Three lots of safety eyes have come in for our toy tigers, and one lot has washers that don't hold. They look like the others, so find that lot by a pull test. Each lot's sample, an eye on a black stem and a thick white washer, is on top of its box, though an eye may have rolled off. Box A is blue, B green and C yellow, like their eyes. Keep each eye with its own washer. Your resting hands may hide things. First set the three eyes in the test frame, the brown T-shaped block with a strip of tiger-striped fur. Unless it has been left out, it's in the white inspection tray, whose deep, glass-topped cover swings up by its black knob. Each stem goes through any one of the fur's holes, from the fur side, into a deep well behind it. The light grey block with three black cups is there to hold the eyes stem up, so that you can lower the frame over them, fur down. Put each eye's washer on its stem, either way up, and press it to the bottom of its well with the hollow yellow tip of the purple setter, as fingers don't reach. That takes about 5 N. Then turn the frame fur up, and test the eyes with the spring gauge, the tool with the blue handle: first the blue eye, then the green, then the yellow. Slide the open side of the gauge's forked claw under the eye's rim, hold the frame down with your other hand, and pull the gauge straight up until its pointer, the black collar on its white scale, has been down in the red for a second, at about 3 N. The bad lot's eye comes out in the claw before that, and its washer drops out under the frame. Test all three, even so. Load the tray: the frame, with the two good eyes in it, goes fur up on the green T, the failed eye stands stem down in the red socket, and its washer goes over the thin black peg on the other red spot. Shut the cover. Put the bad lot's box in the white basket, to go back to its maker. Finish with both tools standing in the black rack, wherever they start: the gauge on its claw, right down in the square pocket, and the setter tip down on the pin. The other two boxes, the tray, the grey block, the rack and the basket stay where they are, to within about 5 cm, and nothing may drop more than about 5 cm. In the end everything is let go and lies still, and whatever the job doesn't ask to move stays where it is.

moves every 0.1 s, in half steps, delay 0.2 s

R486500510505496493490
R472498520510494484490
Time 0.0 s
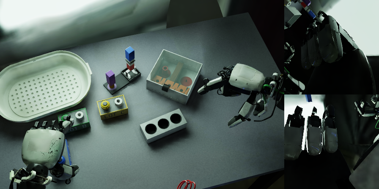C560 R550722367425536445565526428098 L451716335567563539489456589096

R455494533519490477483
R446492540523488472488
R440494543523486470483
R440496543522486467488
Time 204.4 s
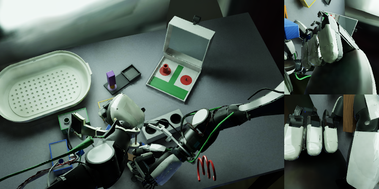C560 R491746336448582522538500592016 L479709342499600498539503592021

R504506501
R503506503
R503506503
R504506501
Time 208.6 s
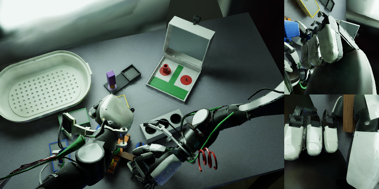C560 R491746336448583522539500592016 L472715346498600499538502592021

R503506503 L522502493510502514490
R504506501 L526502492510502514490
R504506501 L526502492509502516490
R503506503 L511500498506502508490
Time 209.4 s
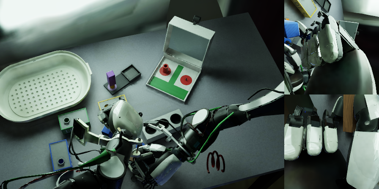C560 R491746336448583522539500592016 L475715344487599507539499592021

R503506503 L488500504
R504506501 L488500504
R504506501 L487500506
R504506501 L487500506
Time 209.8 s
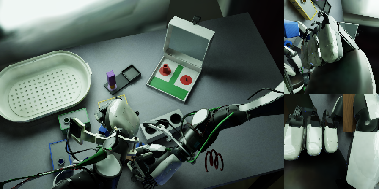C560 R491746336448583522539500592016 L473715345487599507538499592021

R504506501 L490500503
R503506503
R504506501
R504506501
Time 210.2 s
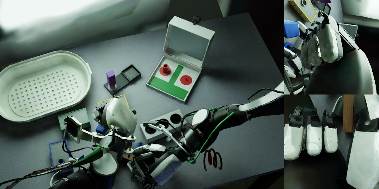C560 R491746336448583522539500592016 L472715346487599507538499592021

R504506501
R503506503
R504506501
R504506501
R503506503 L493490495
R504506501 L487482489
R504506501 L483480477
R504506501 L487484470
R504506501 L490490469
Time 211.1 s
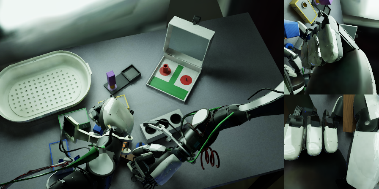C560 R491746336448583522539500592016 L469713344486599507538499592021

R503506503 L490492473
R504506501 L493494483
R504506501 L496500486
R504506501 L500506487
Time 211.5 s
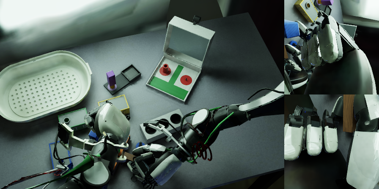C560 R491746336448583522539500592016 L468712339486599507538499593021

R503506503 L500510487
R503506503 L500510487
R504506501 L498510487
R504506501 L498504493
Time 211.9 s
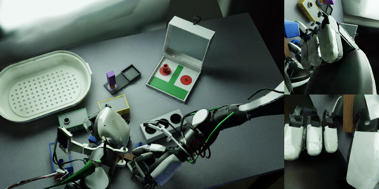C560 R491746336448583522539500592016 L468713337487599507538499592021

R504506501
R503506503
R504506501
R504506501
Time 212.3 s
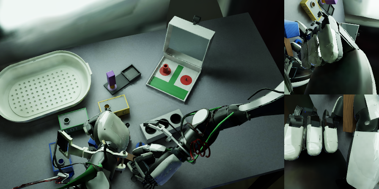C560 R491746336448583522539500592016 L468714336487599507538499592021

R504506501
R503506503
R504506501
R504506501 L504502495
R503506503 L508504490
R503506503 L507504492
R504506501 L505508498
R504506501 L502510501
R504506501 L503508499
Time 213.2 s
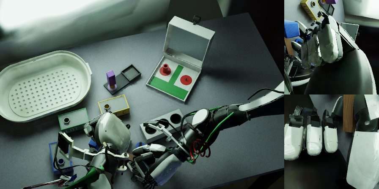C560 R491746336448583522539500592016 L468714335486599507538498593021

R503506503 L503504499
R504506501
R504506501
R503506503
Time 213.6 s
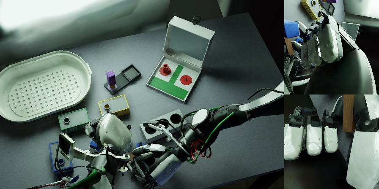C560 R491746336448583522539500592016 L469715335486599507538499592021

R504506501
R504506501
R503506503
R503506503
R504506501 L504500499
R504506501 L508500496
R504506501 L513500494
R504506501 L515500495
R504506501 L517502493
R504506501 L517502493
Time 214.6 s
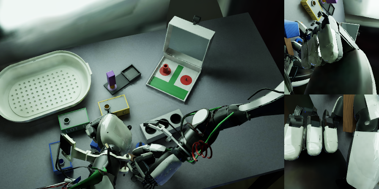C560 R491746336448583522539500592016 L470715334486599507538499593021

R503506503 L515500493
R503506503 L513500492
R504506501 L515500493
R504506501 L517500493
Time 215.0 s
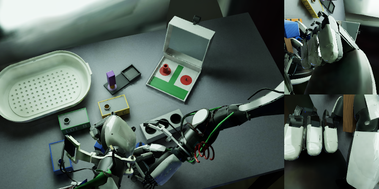C560 R491746336448583522539500592016 L472715333486599507538498593021

R504506501 L515500493
R504506501 L510500495
R503506503 L505500498
R504506501
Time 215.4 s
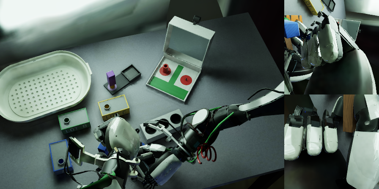C560 R491746336448583522539500592016 L475715332486599507538499593021

R504506501
R504506501
R503506503
R504506501
R504506501
R504506501
R504506501 L500496500
R503506503 L500492500
R504506501 L499484502
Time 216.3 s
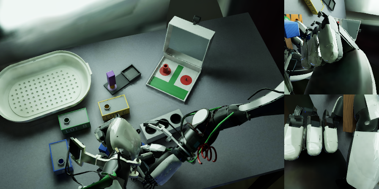C560 R491746336448583522539500592016 L475715332486599507538499593021

R504506501 L499480502
R504506501 L499476502
R504506501 L497476501
R503506503 L500476500
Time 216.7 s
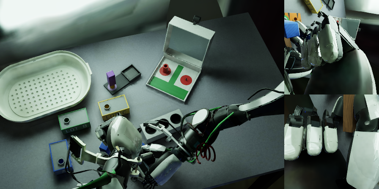C560 R491746336448583522539500592016 L475712332486599506539500592021

R504506501 L499476502
R504506501 L499482502
R503506503 L499490502
R503506503 L499492502
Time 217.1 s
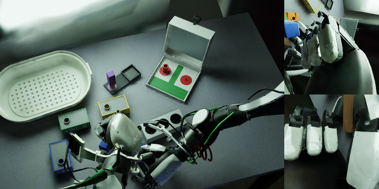C560 R491746336448583522539500592016 L475709332487599506538500593021

R503506503 L499494504
R503506503 L499494504
R503506503 L499494504
R503506503 L499494504
R503506503 L499494504
R503506503 L499496504
R503506503 L499496504
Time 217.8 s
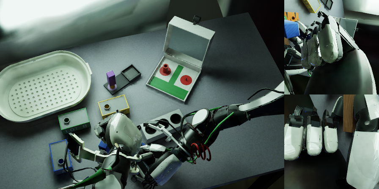C560 R491746336448583521538500592016 L475709332487599506538499593021

R503506503 L499496504
R503506503 L499498502
R503506503 L499498502
R503506503
R503506503
R503506503
R503506503
R503506503
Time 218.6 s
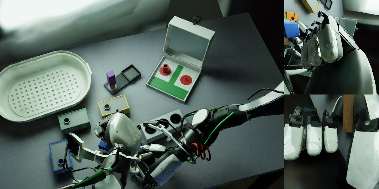C560 R491746336448583521539500592016 L475709332487599506538499592021

R503506503
R503506503
R503506503
R503506503
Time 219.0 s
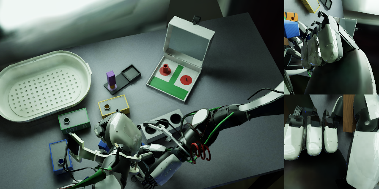C560 R491746336448583521539500592016 L475709332487599506538499592021

R503506503
R503506503
R503506503
R504506501 L500510500
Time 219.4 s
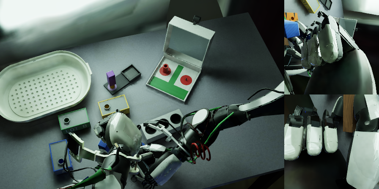C560 R491746336448583521539500592016 L475709332487599506538499592021

R503506503 L500522500
R503506503 L500530500
R503506503 L500532500
R503506503 L501526498
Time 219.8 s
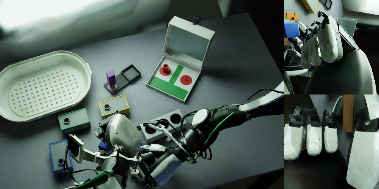C560 R491746336448583521539500592016 L475711332487599508538498592021

R503506503 L499522496
R503506503 L499518496
R503506503 L498518495
R503506503 L494514498
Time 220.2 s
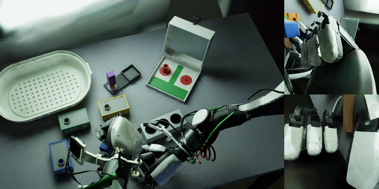C560 R491746336448583521539500592016 L475714332486599508539498592021

R503506503 L492512499
R503506503 L482510502
R504506501 L478508503
R503506503 L475506504
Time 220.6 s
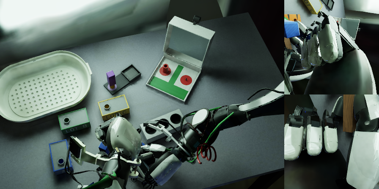C560 R491746336448583522539500592016 L475715333486599508540498592021

R503506503 L482506502
R503506503 L485508499
R503506503 L487512495494496498490
R504506501 L484512497494496498490
